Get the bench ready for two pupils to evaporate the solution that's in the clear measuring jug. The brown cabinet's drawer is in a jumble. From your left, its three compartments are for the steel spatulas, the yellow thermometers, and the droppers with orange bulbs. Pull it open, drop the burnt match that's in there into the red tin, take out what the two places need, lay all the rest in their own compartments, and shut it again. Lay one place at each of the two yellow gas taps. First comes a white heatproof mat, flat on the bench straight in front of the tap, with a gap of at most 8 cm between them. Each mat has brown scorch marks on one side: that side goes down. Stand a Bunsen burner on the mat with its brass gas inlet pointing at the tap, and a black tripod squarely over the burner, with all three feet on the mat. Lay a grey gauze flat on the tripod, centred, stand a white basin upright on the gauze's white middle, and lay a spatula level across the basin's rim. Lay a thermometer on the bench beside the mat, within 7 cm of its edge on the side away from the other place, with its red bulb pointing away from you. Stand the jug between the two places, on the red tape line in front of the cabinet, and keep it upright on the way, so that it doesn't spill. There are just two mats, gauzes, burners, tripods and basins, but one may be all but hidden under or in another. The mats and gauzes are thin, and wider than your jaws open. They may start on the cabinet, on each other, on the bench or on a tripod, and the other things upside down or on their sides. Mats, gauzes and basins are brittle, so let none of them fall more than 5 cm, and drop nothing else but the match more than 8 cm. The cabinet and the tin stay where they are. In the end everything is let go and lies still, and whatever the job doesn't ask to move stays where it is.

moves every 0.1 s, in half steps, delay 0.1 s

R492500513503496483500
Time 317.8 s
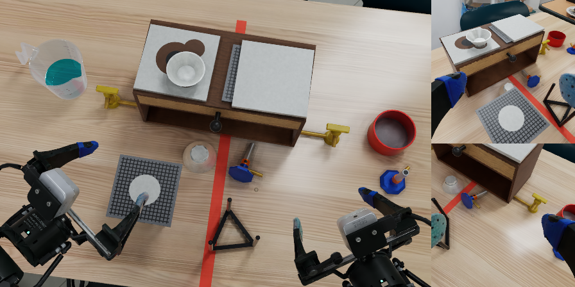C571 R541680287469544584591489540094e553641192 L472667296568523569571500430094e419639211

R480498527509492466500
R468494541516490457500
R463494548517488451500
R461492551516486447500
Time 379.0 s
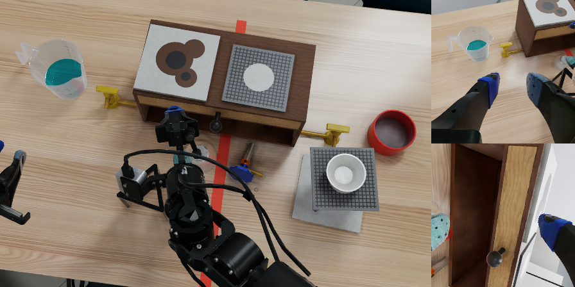C571 R486698321485547587493412546088e534659242 L435664302535551579591500459027e407616212

hold
hold
hold
hold
R505500534
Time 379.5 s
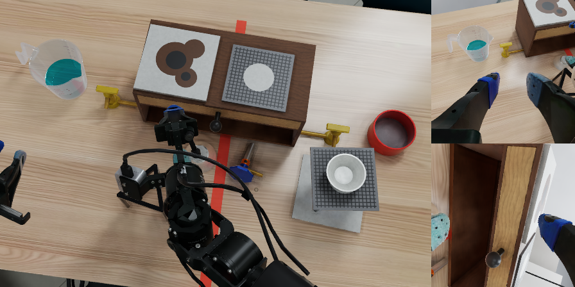C571 R486698322485546587493411546088e533659244 L435664302535551579591500459027e407616212

R512500567
R518496588
R520498592502502500500
R515512556
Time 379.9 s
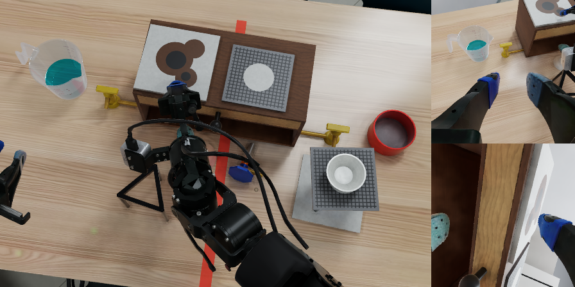C571 R487698337484546587491411545088e530656251 L435664302535551579591500459027e407616212

R511524519
R504534497
R502528498
R501522496e498494510
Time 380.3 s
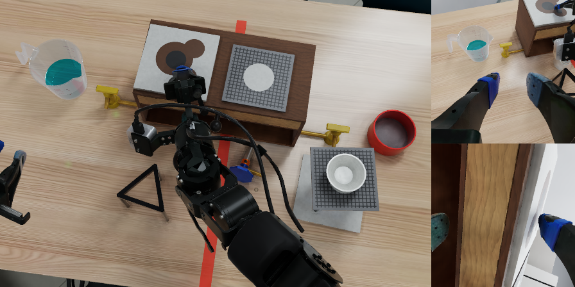C571 R488700341485543589492410542088e527654256 L435664302535551579591500459027e407616212

R503518493e503496508
R505516493495498497500
R505516491
R505516491
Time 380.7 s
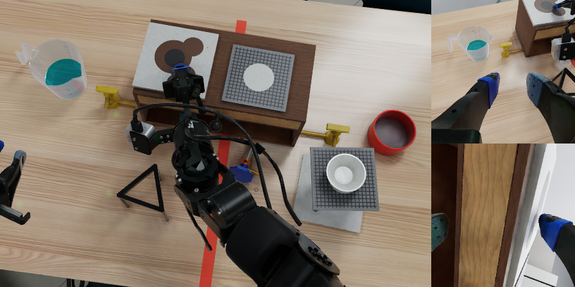C571 R488700341485542589493409542089e526653257 L435664302535551579591500459027e407616212

R505516491494500499500
R503516477
R500514464
R495514456
R493514455
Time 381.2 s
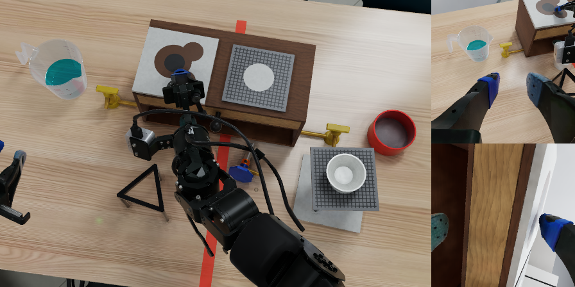C571 R488700337485542589493409542089e528655254 L435664302535551579591500459027e407616212

R496514458
R496514462
R498514474
R500514484
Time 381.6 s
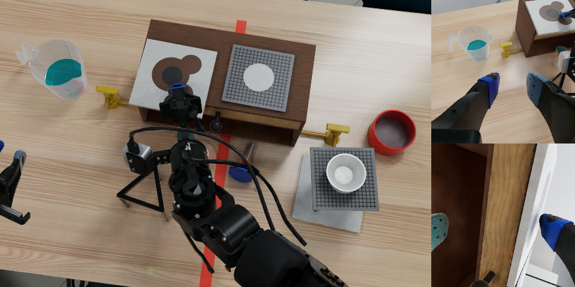C571 R487700332485542589493409542090e531656251 L435664302535551579591500459027e407616212

R500500488
R500488488
R501480494e519498503
R498472500e517496507
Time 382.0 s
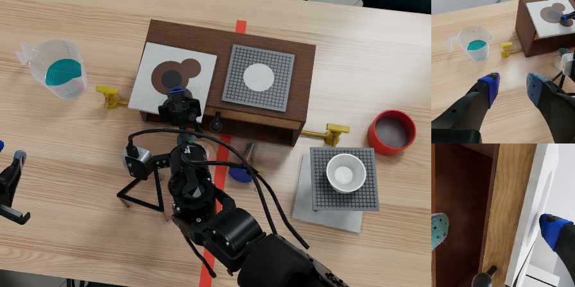C571 R487700329484546587492411546090e532657250 L435664302535551579591500459027e407616212

R499474504
R499480508
R500484510507502503500
R499486508
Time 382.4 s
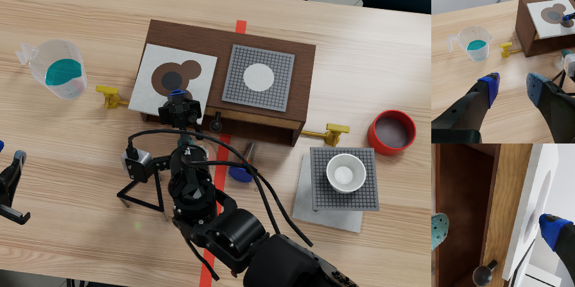C571 R487699329485547587491412547089e534657250 L435664302535551579591500459027e407616212

R497484509
R497484509
R499488508
R499492504
R498494502
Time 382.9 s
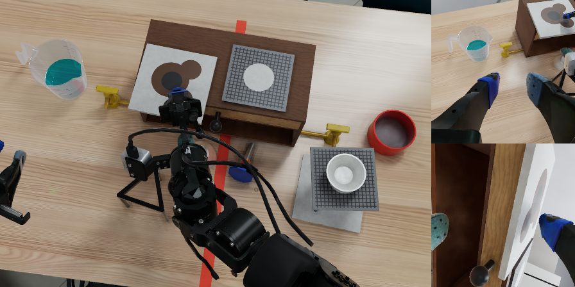C571 R487698329485546587492411545089e534657250 L435664302535551579591500459027e407616212

R498496502
hold
R494494477
R490490451
R488496437498496498500
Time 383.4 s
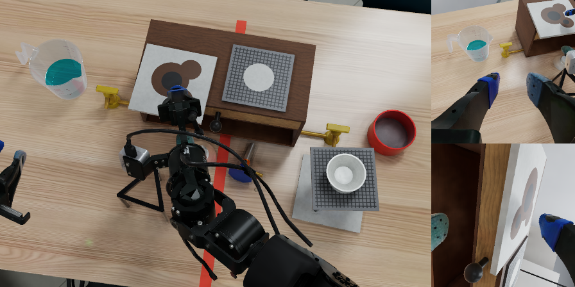C571 R486695326485544589494410543089e535657249 L435664302535551579591500459027e407616212

R491500443
R495498468
R498502486
R503504495
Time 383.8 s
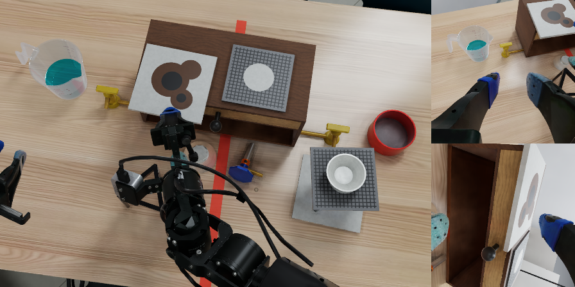C571 R485695320484545588493410544089e537658244 L435664302535551579591500459027e407616212

R504506497
R504506497
R501504496
R502504498
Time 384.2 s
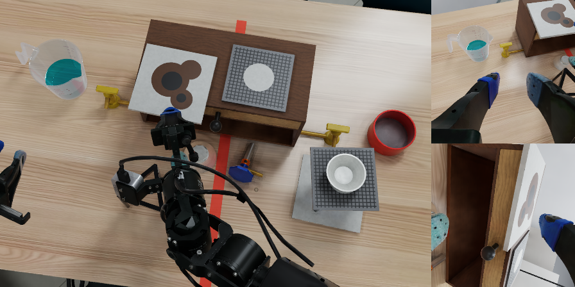C571 R485695319484545588492411544089e537658244 L435664302535551579591500459027e407616212

R500502498
hold
hold
R507496493511492506483
R514492488524484510483
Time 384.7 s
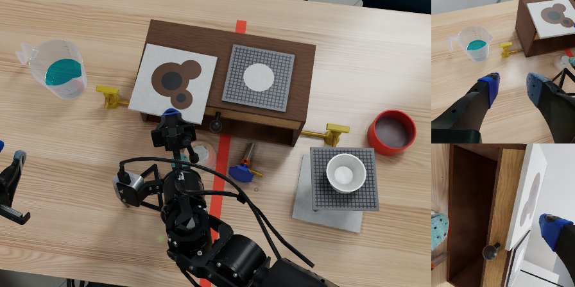C571 R485694319482542589492409541081e539658243 L435664302535551579591500459027e407616212

R525494480532478511471
R523490478536474513479
R527494478538476512469e523500466
R527494478538476512478e509504468
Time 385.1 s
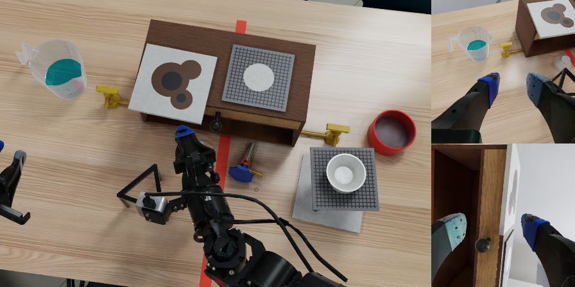C571 R489692315462514591496401514043e546657240 L435664302535551579591500459027e407616212

R515498504524486509483
R503500532515494504492
R493490531511496504500
R496492515
